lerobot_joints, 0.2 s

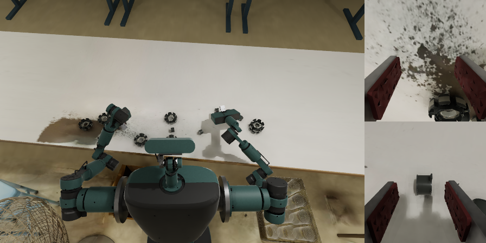R joints 153 -80 48 100 7 -79 -146, 561 -268 71, 76 17 -63, 22 -98 1, 39. L joints -145 -92 123 -110 -6 132 100, 466 341 62, 18 10 -98, -70 71 -5, 44. Camera -111 -43 1155, 48 1 -88, -1 -100 -1
{"right_j1.pos": 152.6, "right_j2.pos": -80.2, "right_j3.pos": 47.5, "right_j4.pos": 99.6, "right_j5.pos": 6.7, "right_j6.pos": -78.5, "right_j7.pos": -146.0, "right_grip.pos": 46, "left_j1.pos": -145.0, "left_j2.pos": -92.1, "left_j3.pos": 122.8, "left_j4.pos": -110.1, "left_j5.pos": -6.4, "left_j6.pos": 132.4, "left_j7.pos": 100.0, "left_grip.pos": 51}

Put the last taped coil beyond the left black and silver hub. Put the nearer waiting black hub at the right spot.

{"right_j1.pos": 152.4, "right_j2.pos": -80.8, "right_j3.pos": 48.4, "right_j4.pos": 99.1, "right_j5.pos": 6.7, "right_j6.pos": -78.3, "right_j7.pos": -146.9, "right_grip.pos": 46, "left_j1.pos": -147.7, "left_j2.pos": -86.9, "left_j3.pos": 117.4, "left_j4.pos": -104.6, "left_j5.pos": -8.6, "left_j6.pos": 130.2, "left_j7.pos": 97.5, "left_grip.pos": 51}
